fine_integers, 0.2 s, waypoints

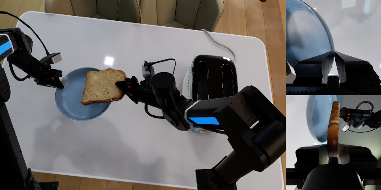R 317 13 270, 52 77 -38, 6 40 91, 19. L 372 233 173, -20 -49 -85, 30 79 -53, 7. Camera -4 0 940, 39 -8 -92, -8 -99 5
31675,1310,27019,4814,22553,14412,1922,37200,23254,17267,-5381,-28642,8234,656

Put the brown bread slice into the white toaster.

31763,1128,28262,4757,22513,14365,0,37187,23345,17098,-5473,-28636,8043,0
